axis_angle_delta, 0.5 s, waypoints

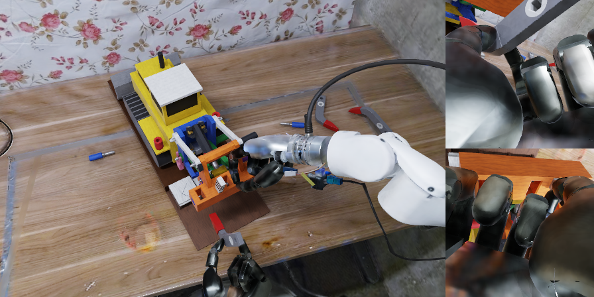R 407 -38 227, -9 80 -59, -98 2 18, 0, tips 56 -149 234, 55 -156 234, 48 -134 149, 70 -130 139, 78 -143 115. L 331 2 143, 98 -8 15, -5 -99 -16, 10, tips -21 146 234, -23 164 234, -7 147 143, 14 148 139, 24 161 123. Camera 64 92 893, 54 -16 -83, -29 -96 0

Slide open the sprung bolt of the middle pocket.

right rotation: 0.21 0.97 0.15 0.1; thumb: 0.0 0.1 0.0; index: 0.0 0.0 0.0; ring: 0.0 0.0 0.0
left position: 5.6 -3.2 -7.4; rotation: -0.50 0.84 0.20 19.8; gripper: 0.0; thumb: 0.0 0.0 0.0; index: 0.0 0.0 0.0; middle: 0.0 0.0 0.0
